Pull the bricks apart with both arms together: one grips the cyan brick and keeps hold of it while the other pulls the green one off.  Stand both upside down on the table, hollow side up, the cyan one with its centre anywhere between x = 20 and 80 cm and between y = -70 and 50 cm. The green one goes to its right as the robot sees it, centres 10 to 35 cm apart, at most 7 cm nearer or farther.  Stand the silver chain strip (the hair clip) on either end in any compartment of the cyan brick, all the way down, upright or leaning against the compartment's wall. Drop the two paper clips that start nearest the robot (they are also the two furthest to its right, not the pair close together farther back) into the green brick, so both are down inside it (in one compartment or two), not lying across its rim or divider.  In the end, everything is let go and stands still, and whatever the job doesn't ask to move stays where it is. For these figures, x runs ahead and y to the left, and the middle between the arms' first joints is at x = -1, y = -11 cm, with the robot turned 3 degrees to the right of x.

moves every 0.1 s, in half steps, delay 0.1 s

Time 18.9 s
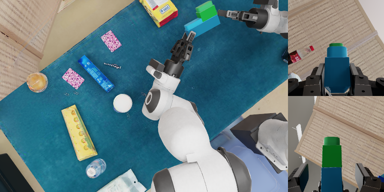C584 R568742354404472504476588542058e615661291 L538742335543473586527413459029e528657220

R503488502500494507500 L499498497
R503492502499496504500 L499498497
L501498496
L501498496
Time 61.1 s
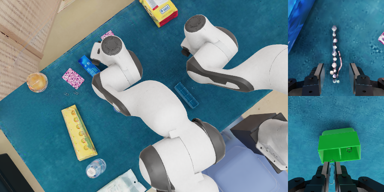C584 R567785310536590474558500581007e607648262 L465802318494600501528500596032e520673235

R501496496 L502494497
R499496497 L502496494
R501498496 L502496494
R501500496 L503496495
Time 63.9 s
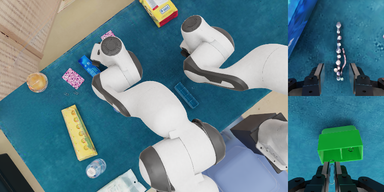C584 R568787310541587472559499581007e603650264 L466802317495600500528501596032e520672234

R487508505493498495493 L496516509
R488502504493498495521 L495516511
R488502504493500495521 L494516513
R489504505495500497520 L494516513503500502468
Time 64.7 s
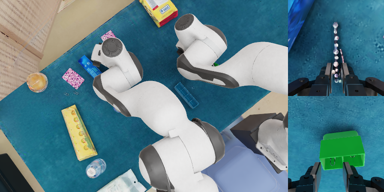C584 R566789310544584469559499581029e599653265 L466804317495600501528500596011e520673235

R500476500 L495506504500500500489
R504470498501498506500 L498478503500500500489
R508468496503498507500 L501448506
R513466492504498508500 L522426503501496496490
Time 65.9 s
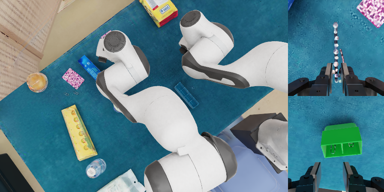C584 R566782310540587469559501581029e605649263 L479785320505600505522494597011e523662226

R528486491512498511500 L594436449501480471490
R531486490514498512500 L602436444502476465490
R532484488514498512500 L607438440503472461490
R530484489512498511500 L585450445501478467490
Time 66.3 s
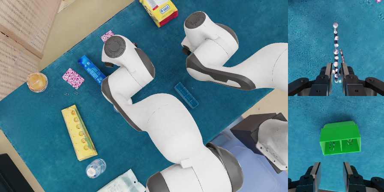C584 R568781310537588472559501581029e608648262 L490779317518598509511489599011e525657220

R531484487514500512500 L580456441501476464490
R531484487512500514500 L584460439503474461490
R532484486514500515500 L592462437504472456490
R535484485514500515500 L599462435505472455490
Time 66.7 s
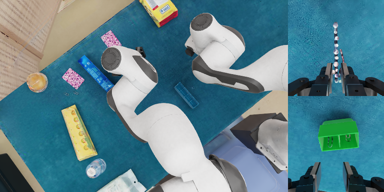C584 R570780309534590474558501581029e613646260 L500775313533593516495485599011e525653214

R534484482514500515500 L602460434506474453490
R534484482514502515500 L602458434509474452490
R533484481516502516500 L602458434509474452490
R533484481516502516500 L600460433509474452490
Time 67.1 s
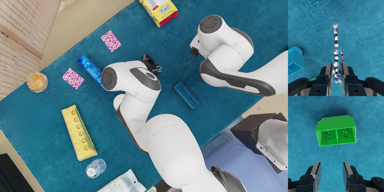C584 R572779309530593477558502582029e619643258 L512773308550583526476484596011e525649208

R534484480516502516500 L601462432509474452490
R532486478514502515500 L601466432509474452490
R532486478514500515500 L600468430509474452490
R531486480514500515500 L598472432510474454490
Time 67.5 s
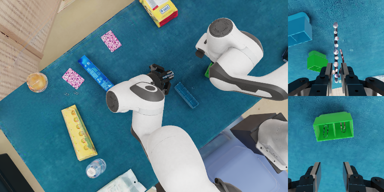C584 R575777308525595481558501581029e625642255 L524772302562569539457488590011e525647203

R525490481512500514500 L575472445510484465490
R524490480512502514500 L568472448508486467490
R523492482512502514500 L564470454509486470490
R523492482511502512500 L563470459509486470490
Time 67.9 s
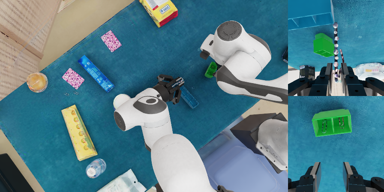C584 R577776307522596484558501582029e630641253 L534773296567556548445493584011e526645199

R520494482510502510500 L552472463509490477490
R519494484510502510500 L542480471506494480490
R516496484510500510500 L533484477507496483490
R516498484509500508500 L528488481507496483490
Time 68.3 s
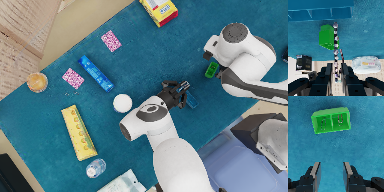C584 R578775307519597485558501581029e634640251 L539773292568549554439497579011e527645199

R516498484509500508500 L526494484507498486490
R515498486509502508500 L525498486507498486490
R515498486509502508500 L525500488506500485490
R515498486509502508500 L525502488505500486490
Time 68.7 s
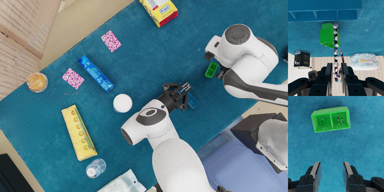C584 R579775306518597486558501582029e636640250 L540775291569545557437498577011e526645200

R513498485509500508500 L524500490506500487490
R512498486507500507500 L523494492505500489490
R512498486507500507500 L522486493504502491490
R511498488507500507500 L519482494506502492490
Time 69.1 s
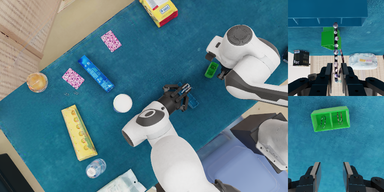C584 R579775306517598487558501581029e637640250 L540777290569543558436500576011e525647202

R511500488507500507500 L519478494505502493490
R510500485505502506500 L518478495505502493490
R507498486 L516482494503502495490
R505498489 L512484494
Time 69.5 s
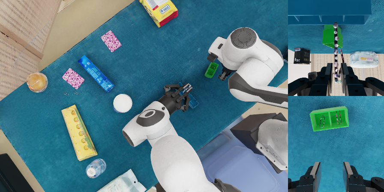C584 R580775306515598490558500581029e640640248 L542777290570541558436500577011e525647203

R501498496 L506488495
L502490494
R496502502 L499494497
R498504503 L498496499
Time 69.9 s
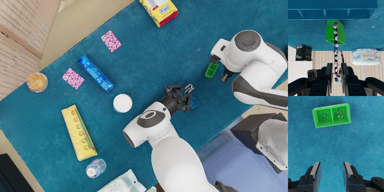C584 R581774304513599490559500581029e643640247 L543775290571540558436500577011e525646202

R498504503
R498504503
R498504503
R498504503 L500504500
R498504503 L500504500
R498502503
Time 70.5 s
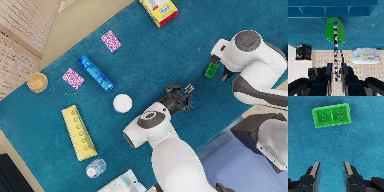C584 R581774304513599490559500581029e642640247 L543774290571540558436500577011e526646201

R496502502
R495500504
R495498504
R498498503
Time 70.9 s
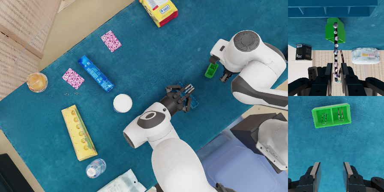C584 R581775304514599490558500581029e642640247 L543774289571540558436500577011e526646201

hold
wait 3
L500514500
L500524500
L497536501
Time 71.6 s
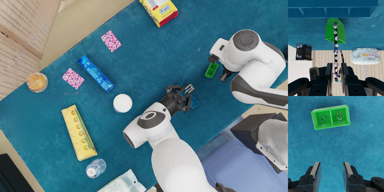C584 R580775305514599490558500581029e641640248 L543775289571540558436501577011e526646201

L496544502
L495548504
L494548508
L492540511
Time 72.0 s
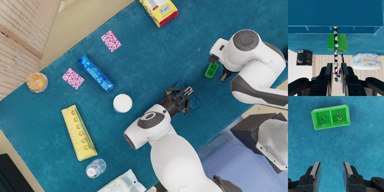C584 R580775305514599490558500581029e641640248 L543781288570541558436501577011e525648205

L493532514
L494518515
L496508517
L497502515
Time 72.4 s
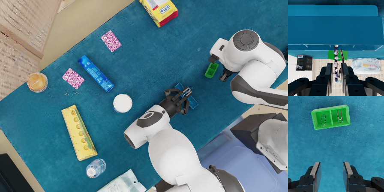C584 R580775305514599490558500581029e641640248 L543786287570542558436502577011e523650210

L496502512
L496502512
L496502512
L496500509504500498525
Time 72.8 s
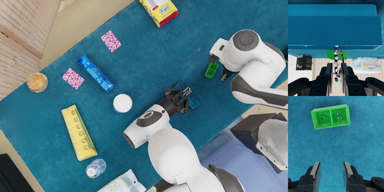C584 R581775305514599490558500581029e641640248 L542786288570541558436501577011e523651210

L498500506503500499525
L498502503500500500524
L502500501500500500516
L484486484500500500507
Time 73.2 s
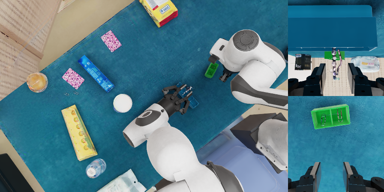C584 R581775305514598490558500581029e641640248 L542786289570540558436500577032e522652211

L466474469
L453452455497500505500
L445428442492502509500
L452396442483500517500
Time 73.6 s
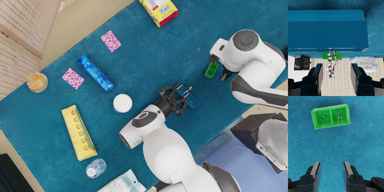C584 R581775305514598490558500581029e641640248 L537785288570541558436500577036e522650208

L461374444477500526500
L474366450475498529500
L483368451475496529500
L495406458482496522500
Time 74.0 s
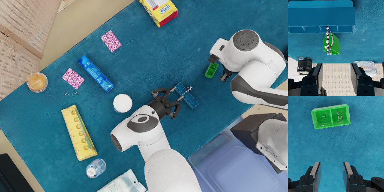C584 R581775305514598490559500581029e641640248 L529771284566553553437501578036e526643192

L503446463490496515500
L506480467492496509500
L506502470491498506500
L504508476491498506500
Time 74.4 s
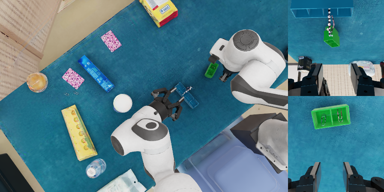C584 R581775305514598490559500581029e641640248 L529761281563558552436499577036e530640177

L502506480493498507500
L503500485494498505500
L502494490
L502490494
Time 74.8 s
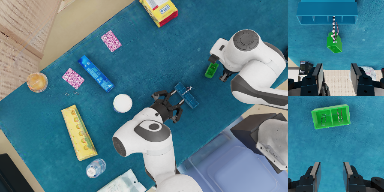C584 R581775305514599490559500581029e641640248 L529763279561561550436501577036e531640176

L499494497
hold
hold
hold
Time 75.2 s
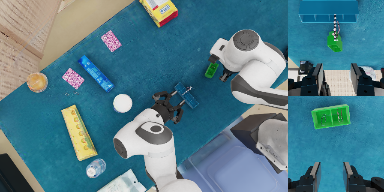C584 R581775305514599490559500581029e641640247 L529761278560562551436500576036e531640173

L499504502
hold
hold
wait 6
L499500504
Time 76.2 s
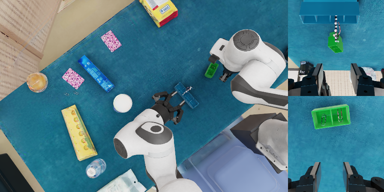C584 R581775305514599490559500581029e641640247 L529762278560562550436501576036e531640173

L499498504
L499498504
L499498504
L499498504
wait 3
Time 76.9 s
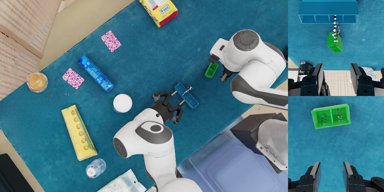C584 R581775305514598490559500581029e641640247 L529762279560562550435501576036e531640174

hold
hold
hold
hold
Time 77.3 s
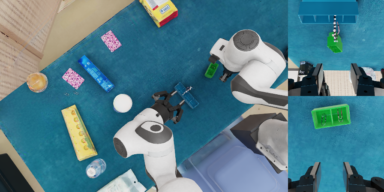C584 R581775305514598490559500581029e641640247 L529762279560562550436501576036e531640174

hold
hold
hold
hold
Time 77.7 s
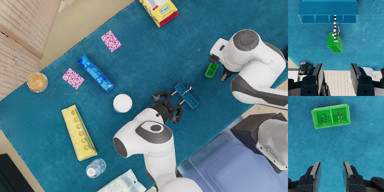C584 R581775305514598490559500581029e641640247 L529762279560562550436501576036e531640174

hold
hold
hold
hold
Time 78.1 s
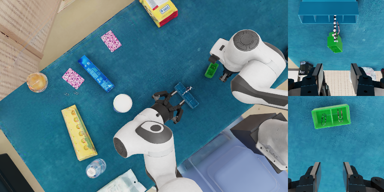C584 R581775305514598490559500581029e641640247 L529762279560562550436501577036e531640174

done
